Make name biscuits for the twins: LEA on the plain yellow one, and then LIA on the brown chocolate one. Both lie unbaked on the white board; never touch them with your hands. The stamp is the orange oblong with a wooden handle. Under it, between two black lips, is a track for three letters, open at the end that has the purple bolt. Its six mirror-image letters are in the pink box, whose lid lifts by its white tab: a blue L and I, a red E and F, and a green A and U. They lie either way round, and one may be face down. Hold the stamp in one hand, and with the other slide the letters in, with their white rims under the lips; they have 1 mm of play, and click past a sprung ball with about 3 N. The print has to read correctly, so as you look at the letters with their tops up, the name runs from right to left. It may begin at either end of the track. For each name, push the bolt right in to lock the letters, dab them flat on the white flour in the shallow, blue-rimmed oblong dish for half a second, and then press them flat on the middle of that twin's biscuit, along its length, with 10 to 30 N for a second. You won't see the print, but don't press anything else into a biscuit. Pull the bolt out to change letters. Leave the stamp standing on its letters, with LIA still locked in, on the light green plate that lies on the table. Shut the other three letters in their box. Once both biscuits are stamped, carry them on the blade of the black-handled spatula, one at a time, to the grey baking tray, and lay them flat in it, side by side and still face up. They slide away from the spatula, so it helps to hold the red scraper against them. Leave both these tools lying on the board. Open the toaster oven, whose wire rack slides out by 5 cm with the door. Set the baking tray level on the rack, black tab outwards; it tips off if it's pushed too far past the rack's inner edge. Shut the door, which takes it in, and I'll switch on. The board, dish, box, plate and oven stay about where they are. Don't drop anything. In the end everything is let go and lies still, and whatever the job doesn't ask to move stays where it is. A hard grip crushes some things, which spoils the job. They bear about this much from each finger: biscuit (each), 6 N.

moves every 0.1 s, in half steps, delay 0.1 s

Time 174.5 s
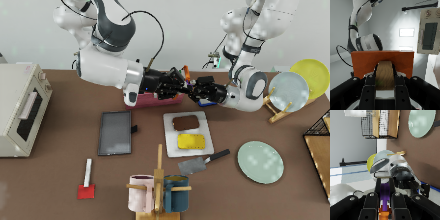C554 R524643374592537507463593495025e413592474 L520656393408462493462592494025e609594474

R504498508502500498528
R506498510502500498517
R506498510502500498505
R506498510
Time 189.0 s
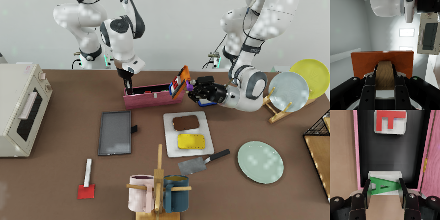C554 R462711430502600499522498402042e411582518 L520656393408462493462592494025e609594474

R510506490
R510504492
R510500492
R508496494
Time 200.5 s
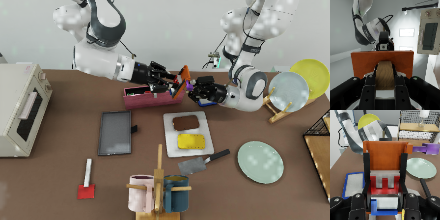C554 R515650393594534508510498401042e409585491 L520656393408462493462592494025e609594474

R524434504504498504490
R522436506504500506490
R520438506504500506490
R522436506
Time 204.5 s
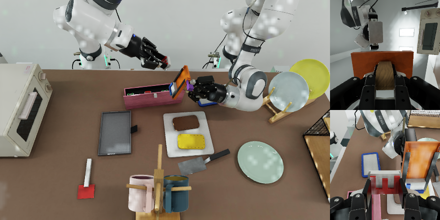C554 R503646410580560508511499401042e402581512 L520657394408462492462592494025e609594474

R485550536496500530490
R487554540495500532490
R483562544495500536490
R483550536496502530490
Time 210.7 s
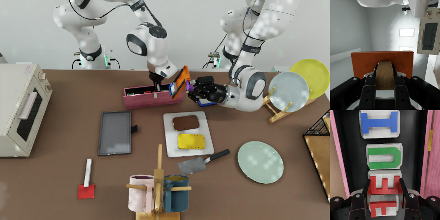C554 R496719433501600499514499401042e416586492 L520657393408462493462592494025e609594474

R496504504
R496502504
R498500504
R498500504
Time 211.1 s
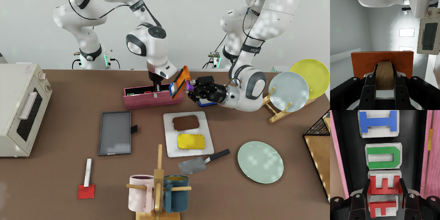C554 R495719433502600499514499401042e416586492 L520657393408462493462592494025e609594474

R498500504500500500514
R498500504500500500512
R498500504500498500512
R498500504500500500506
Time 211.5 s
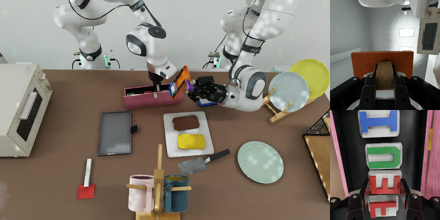C554 R495719433502600499514499401050e416586492 L520657393408462493462592494025e609594474

hold
R500496500
R500494500
R500494500
R500494500
R500494500
R500494500
R500470502
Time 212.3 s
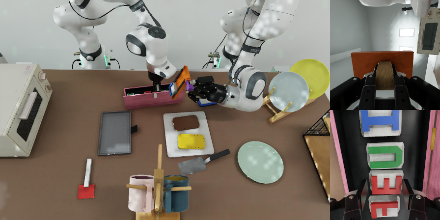C554 R495720434502600499514498401054e416586492 L520657393408462493462592494025e609594474

R502446506
R530444514502498502500
R556452521502494504500
R570468523504494502500
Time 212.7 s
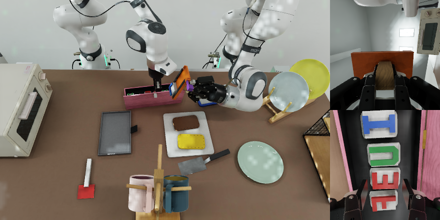C554 R496714434502600497513497401054e415585496 L520657393408462493462592494025e609594474

R586486525506496502500
R586500519508496502500
R586512513508496504500
R572518507510498504500
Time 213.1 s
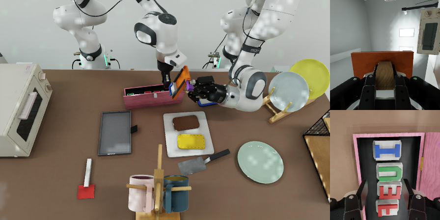C554 R507709438502600496516496401054e417585496 L520657393408462493462592494025e609594474

R556532499510500502500
R542540493508500502500
R530544488506500502500
R526538490
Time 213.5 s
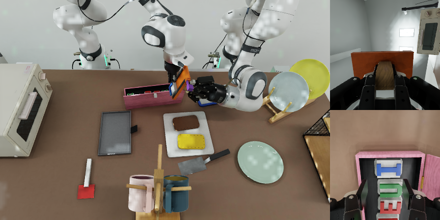C554 R513712439501600499517498402054e420588489 L520657393408462493462592494025e609594474

R522534492
R520532492
R516532492
R516532492
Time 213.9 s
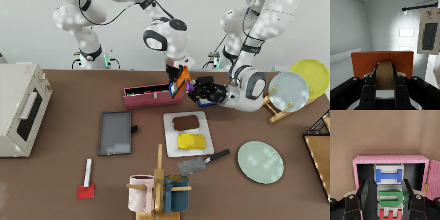C554 R514715439501600499517499402054e421589485 L520657393408462493462592494025e609594474

R514534492
R514530492
R514524492
R514520492
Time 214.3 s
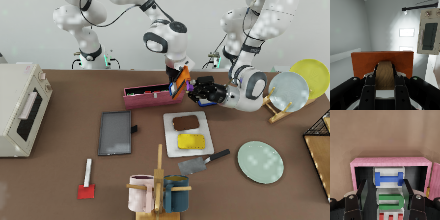C554 R514717439501600500517500402054e422590484 L520657393408462493462592494025e609594474

R512516492
R512516492
R512514492
R512514492
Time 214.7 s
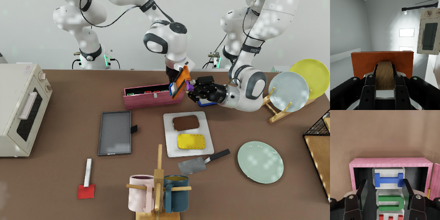C554 R515718439501600499517499402054e422590483 L520657393408462493462592494025e609594474

R512510494
R508506496
R504502498
hold
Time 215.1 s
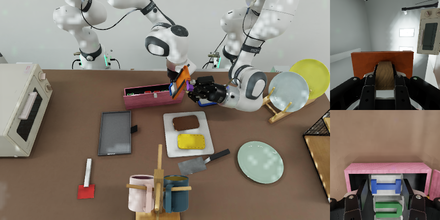C554 R516720438501600501517500401054e423592480 L520657393408462493462592494025e609594474

R496496500
R496496500
R496496502
R496496502
R496496502
R496496502
R496496502
R496496502
R496496502
R496496502
R496496502
R494498502
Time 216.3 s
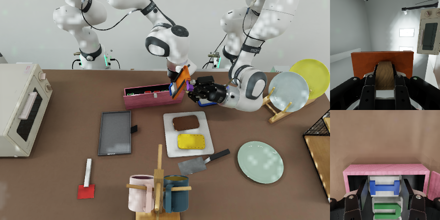C554 R517719438501600500517500401054e423592480 L520657393408462493462592494025e609594474

R494500504
R494502504
R494502504
R496502504
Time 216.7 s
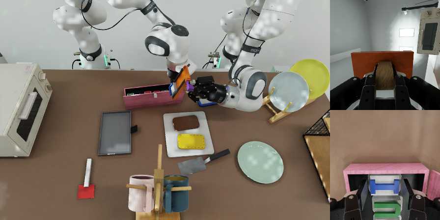C554 R516719438501600500517500401054e423592480 L520657393408462493462592494025e609594474

hold
hold
hold
R502500500500500500460
